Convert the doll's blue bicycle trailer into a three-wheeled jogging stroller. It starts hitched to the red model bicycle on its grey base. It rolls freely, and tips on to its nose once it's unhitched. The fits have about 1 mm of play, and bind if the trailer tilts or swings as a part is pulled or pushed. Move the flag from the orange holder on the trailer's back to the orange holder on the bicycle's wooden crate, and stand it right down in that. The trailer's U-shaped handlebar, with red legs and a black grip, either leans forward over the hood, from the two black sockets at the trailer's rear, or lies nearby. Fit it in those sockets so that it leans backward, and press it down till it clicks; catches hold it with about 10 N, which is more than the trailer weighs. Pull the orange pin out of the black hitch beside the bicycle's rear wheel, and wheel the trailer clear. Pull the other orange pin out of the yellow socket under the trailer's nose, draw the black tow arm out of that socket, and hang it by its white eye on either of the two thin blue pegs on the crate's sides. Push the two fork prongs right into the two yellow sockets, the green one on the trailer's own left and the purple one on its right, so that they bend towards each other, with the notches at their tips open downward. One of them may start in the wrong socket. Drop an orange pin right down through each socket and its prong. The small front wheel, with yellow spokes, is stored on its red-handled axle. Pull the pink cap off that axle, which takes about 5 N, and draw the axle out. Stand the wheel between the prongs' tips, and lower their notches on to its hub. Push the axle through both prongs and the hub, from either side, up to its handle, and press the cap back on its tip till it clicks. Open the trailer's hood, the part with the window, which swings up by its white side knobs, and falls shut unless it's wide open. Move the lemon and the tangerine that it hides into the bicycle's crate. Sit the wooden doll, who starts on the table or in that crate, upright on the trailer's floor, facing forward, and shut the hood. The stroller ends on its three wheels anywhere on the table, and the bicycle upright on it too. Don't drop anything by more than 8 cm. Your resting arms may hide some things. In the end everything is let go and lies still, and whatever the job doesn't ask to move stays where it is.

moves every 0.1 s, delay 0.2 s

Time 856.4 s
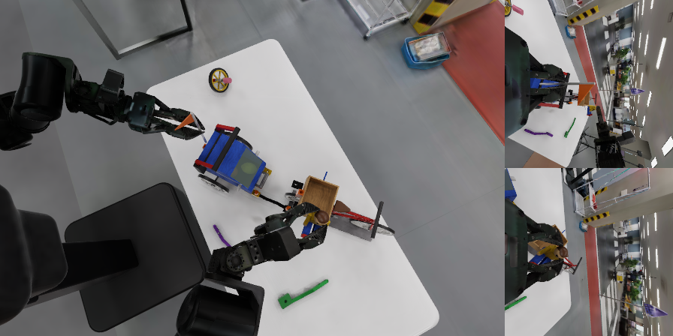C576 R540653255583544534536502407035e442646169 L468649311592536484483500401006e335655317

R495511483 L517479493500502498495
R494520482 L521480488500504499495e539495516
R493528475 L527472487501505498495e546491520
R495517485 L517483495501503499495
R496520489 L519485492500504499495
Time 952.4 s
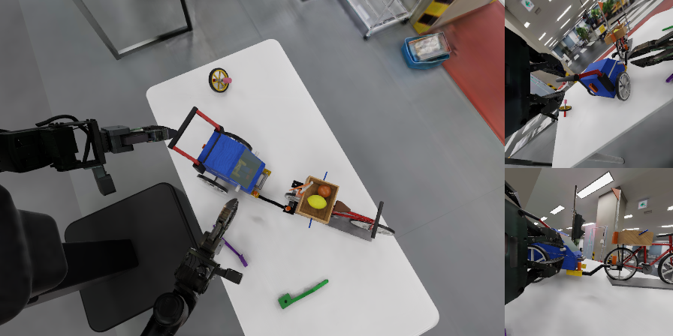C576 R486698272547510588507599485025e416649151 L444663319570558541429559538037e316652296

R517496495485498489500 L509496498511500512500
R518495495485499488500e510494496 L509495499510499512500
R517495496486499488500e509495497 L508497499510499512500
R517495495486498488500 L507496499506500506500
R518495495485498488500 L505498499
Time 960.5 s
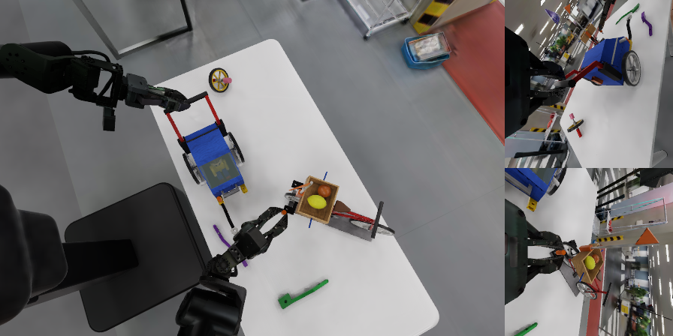C576 R521689262568550554562500422012e444636151 L453668342580560505462543582016e317626344

L519507513499517501490
L520507512499517501490
L521507510499517501490
L522506510500517501490
L524505510500517501490
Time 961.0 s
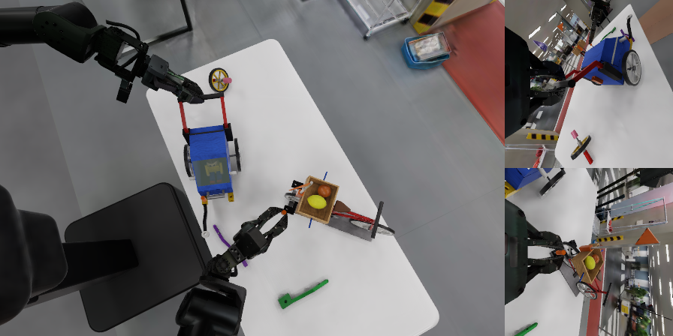C576 R521689262568550554562500422012e444636151 L463670346578559477492546588016e332617357

L525504511498516501490
L518502523499508501490
L511500535
L505500527
L504500526
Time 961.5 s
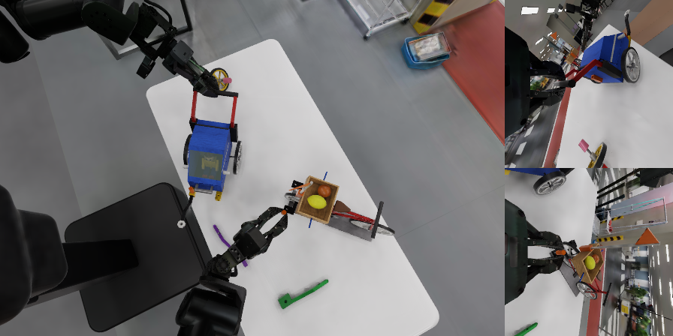C576 R521689262568550554562500422012e444636151 L473672352569559458513547587016e351619360

L504502529
L503502525
L503501524
L503502523
L503502526
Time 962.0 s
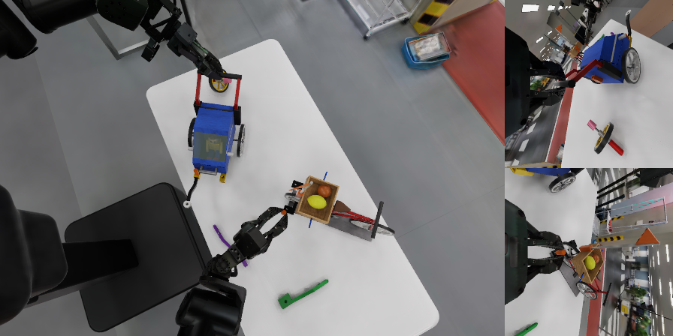C576 R521689262568550554562500422012e444636151 L475671366569559458513547588016e358617361

L501502516
L501502512
L501503512
L501502513
L500502511
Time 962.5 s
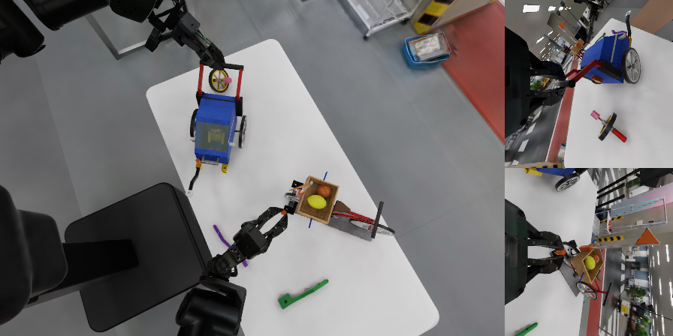C576 R521689262568550554562500422012e444636151 L476671374569559458513547587016e363616361

L500503509
L500503509
L500502508
L500502508
L500503506
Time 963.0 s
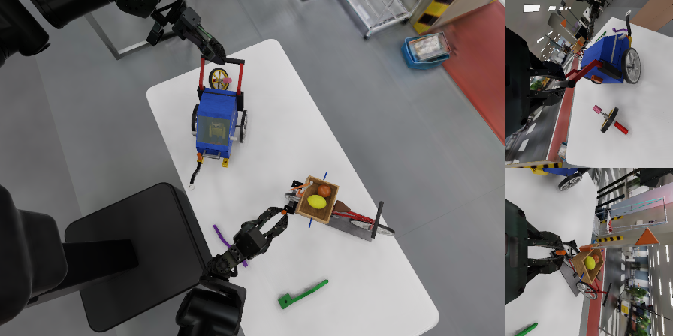C576 R521690262568550554562500422012e444636151 L477671379569559458513547587016e367615361

L499503504
L499503501
L499502501
L498502501
L498502501
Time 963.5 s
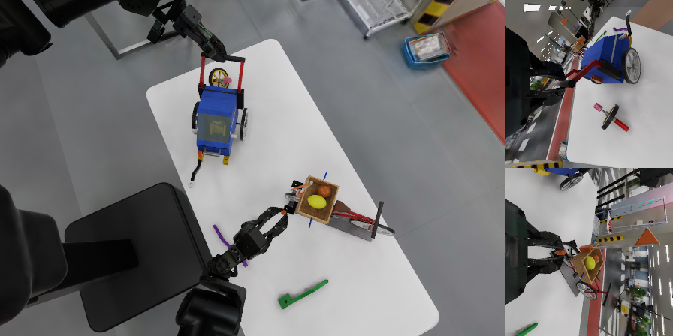C576 R521690262568550554562500422012e444636151 L477671381569559458513547587016e368615361

L498503501
L499502501
L499502501
L498503501
L498503501
L499502501
L499502501
L498503501
L498503501
L498502501
L498502501
L498502501
L498502501
L498503501
L499502501
L499502501
L499502501
L499502501
L499502501
L499502501
L499502501
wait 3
R496502499495494497490
R492504499490489495490
R492503499488487494490
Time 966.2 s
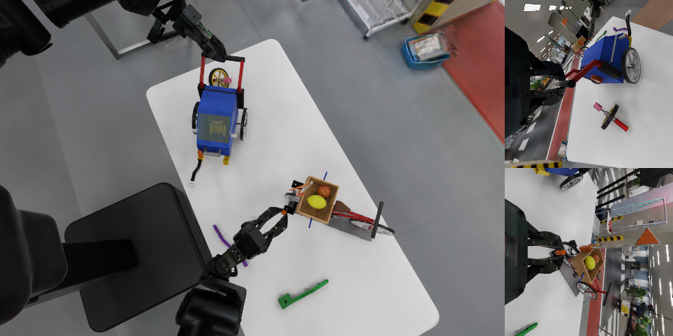C576 R521690262568550554562500422012e444636151 L477671381569559458513547587016e368615361

R492501501489486493490
R492503500488487493490
R492504499488487493490
R492502500489486494490
R492503499488487494490
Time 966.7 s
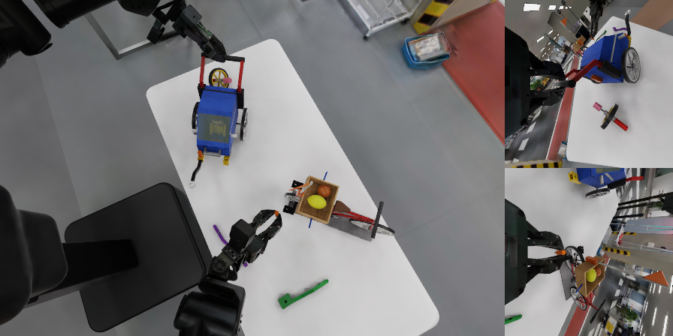C576 R516693262560555558578476442012e448631149 L477672381569559458513547587016e368615361

R492502500488487493490
R491502501489486493490
R492503499488487493490
R492504498488487494490
R491503500488487494490
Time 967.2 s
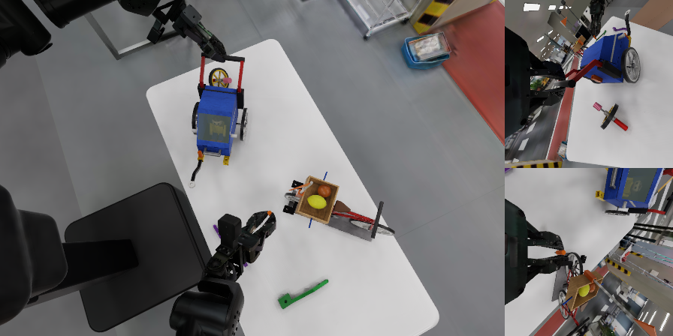C576 R511696262552562559585457470012e452626149 L477672381569559458512547587016e368615361

R493503499488487493490
R491502501489486493490
R492503499488487494490
R491504498488487494490
R492503500489487493490
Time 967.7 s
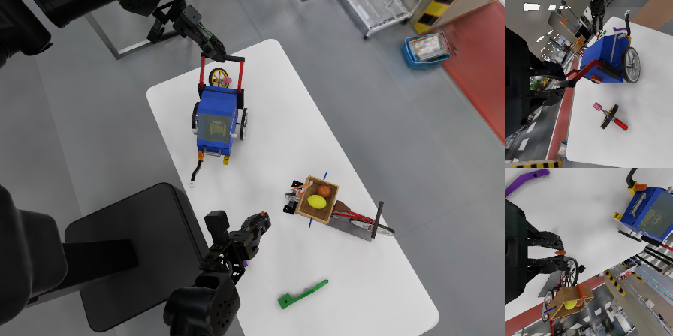C576 R506699261545569557583444502012e456622151 L477672381569559458512547587016e368615361

R491504500488487494490
R491504500488487494490
R491503501489486493490e507495506
R490504499488486494490
R490505499488487494490
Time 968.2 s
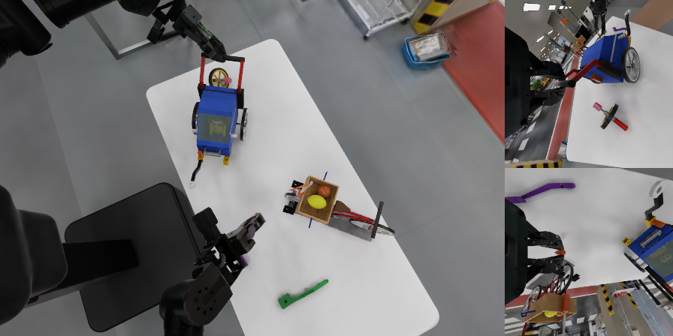C576 R502701261540576551571439534012e461618154 L477672381569559458512547587016e368615361

R492503501489487493490
R491504500488487494490
R491504499488487494490
R492504500489487493490
R491505499489486494490
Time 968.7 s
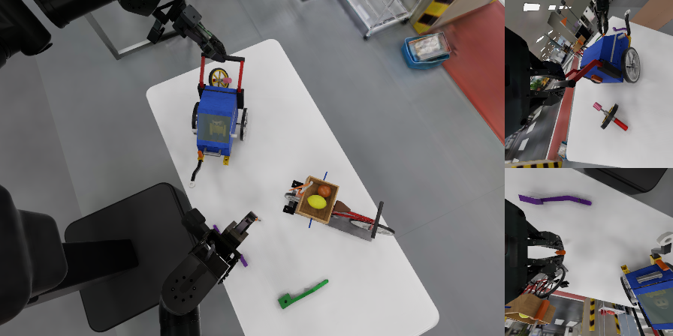C576 R497704260538582543553443563012e465615159 L477672381569559458512547587016e368615361

R491505499488486494490
R494504498488487493490
R493504500488487493490
R493504499488487493490
R493504499488487494490
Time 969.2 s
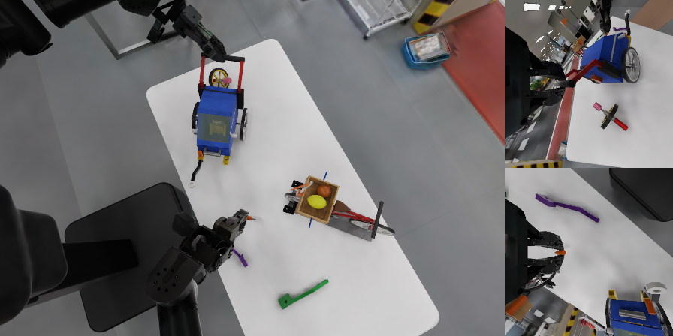C576 R492707260538586534528454584012e469610166 L477672381569559458512547587016e368615361

R493504499488487494490
R494503500488486493490e505495515
R493504499488486493490e504496515
R493505498489487494490
R493504499489487493490
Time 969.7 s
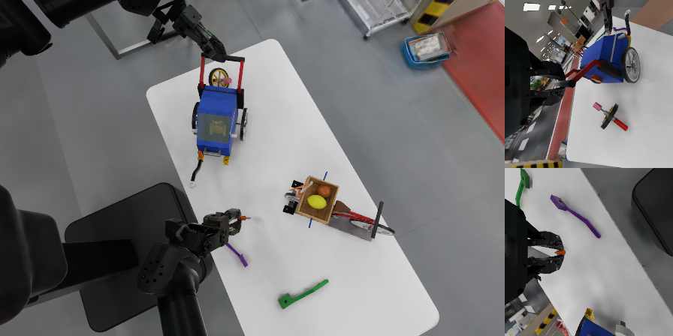C576 R487709259540588525504471596012e473607174 L477672381569559458512547587016e368615361

R494504499488487493490
R493505499488487494490
R497510500491490495490
R499514500495494496490
R499515499497497498490
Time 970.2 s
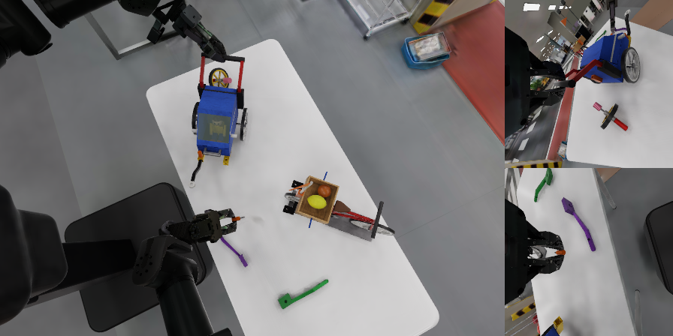C576 R482713258545588516477494597012e475605184 L477672381569559458512547587016e368615361

R498514498497498499490
R499508499
R499507499
R500507499
R500508500
